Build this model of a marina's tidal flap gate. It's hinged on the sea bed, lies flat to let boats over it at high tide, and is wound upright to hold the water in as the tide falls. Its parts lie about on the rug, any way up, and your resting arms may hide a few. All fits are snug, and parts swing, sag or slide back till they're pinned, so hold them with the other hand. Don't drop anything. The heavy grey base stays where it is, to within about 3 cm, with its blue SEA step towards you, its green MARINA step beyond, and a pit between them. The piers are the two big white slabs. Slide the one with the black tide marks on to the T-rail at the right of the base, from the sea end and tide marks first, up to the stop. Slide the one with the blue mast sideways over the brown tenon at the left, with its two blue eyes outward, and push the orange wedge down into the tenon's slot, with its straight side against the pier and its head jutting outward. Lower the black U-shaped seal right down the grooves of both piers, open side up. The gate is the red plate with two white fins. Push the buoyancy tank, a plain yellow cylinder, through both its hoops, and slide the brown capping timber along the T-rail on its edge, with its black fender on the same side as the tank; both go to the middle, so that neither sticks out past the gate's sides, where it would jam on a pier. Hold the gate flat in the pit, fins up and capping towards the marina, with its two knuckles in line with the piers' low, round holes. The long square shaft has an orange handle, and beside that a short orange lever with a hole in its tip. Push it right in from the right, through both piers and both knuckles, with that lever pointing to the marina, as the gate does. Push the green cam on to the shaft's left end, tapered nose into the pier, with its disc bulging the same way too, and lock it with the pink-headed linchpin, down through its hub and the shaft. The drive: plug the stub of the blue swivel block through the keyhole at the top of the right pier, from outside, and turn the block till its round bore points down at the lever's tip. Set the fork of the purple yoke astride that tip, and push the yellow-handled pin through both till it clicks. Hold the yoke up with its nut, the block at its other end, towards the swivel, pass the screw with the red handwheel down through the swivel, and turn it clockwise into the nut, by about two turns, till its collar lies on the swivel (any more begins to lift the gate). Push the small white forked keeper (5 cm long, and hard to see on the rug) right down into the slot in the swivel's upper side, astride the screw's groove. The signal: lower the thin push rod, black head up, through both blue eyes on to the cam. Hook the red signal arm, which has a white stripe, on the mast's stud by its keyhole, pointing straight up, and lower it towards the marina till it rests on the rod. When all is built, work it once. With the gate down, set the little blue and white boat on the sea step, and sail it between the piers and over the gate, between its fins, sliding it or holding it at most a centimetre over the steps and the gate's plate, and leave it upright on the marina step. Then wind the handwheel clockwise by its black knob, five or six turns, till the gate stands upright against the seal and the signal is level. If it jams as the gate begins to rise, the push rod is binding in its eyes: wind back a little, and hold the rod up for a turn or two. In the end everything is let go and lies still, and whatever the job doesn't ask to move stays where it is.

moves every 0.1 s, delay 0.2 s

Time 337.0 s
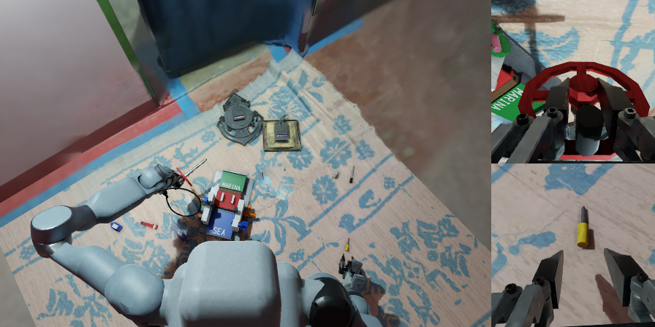C570 R616876277520570568596499472039e598744181 L431841359517593532433487573024e367720280

L536497492500497496490e508503512
L539498489499497496490e510503515
L524498494
L524498495499498497490
L529499493499496497490
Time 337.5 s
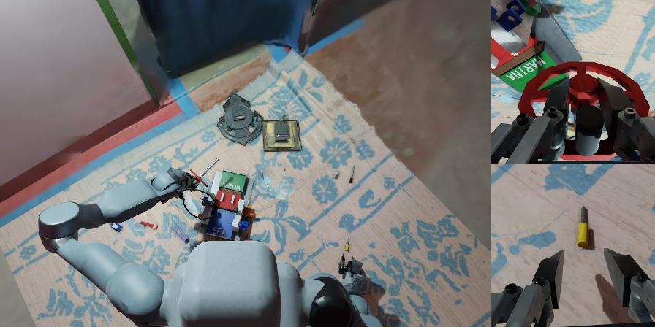C570 R616876277520570568596499472039e598744181 L447839356521592533428491569024e370723284

L539498490499497496490
L526499493499499497490e508499512
L524499493499498497490e509497513
L527498492499496498490
L538498487498496496490
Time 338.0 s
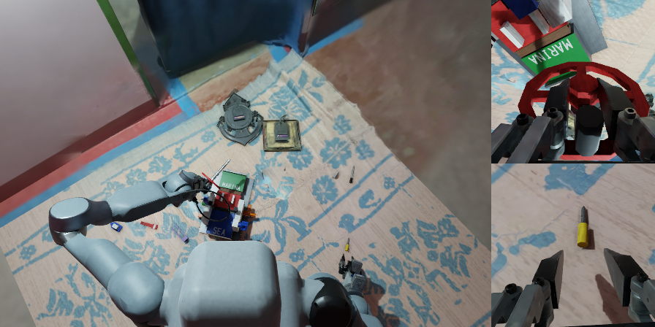C570 R616876277520570568596499472039e598744181 L461839353523591533423496563024e374726289

L525498491498498497490
L523499491498498498490
L528499489497495498490e514505513
L538498484497495496490e518507516
L522498491499498498490
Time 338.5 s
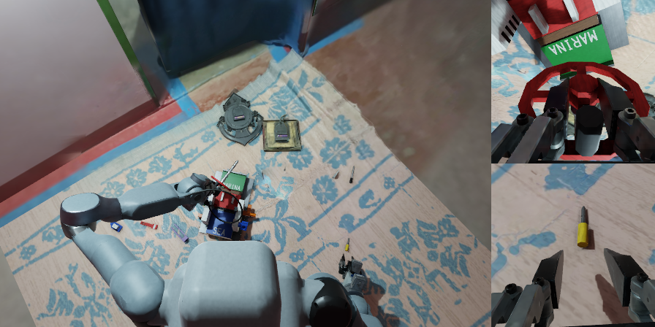C570 R616876277520570568596499472039e598744181 L474839348525592531419503558024e379729294

L520499490498497498490
L526500485496494498490
L536498481495495497490
L523498489497497498490
L521498489497496499490
